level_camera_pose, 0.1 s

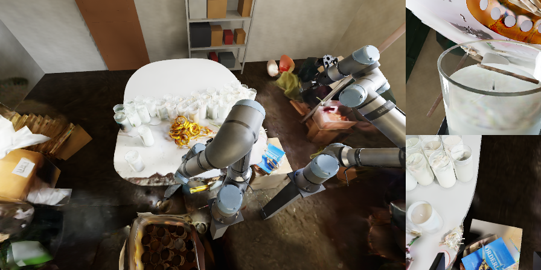R 585 590 786, -17 87 46, 95 2 32, 88. L 143 905 656, 78 17 61, -62 38 68, 80. Camera 1023, 0 79 61, 100 0 0
R646647446483587546595502532088 L536726414578517561438538568080

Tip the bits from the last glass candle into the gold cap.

L535726413578514561439536570040
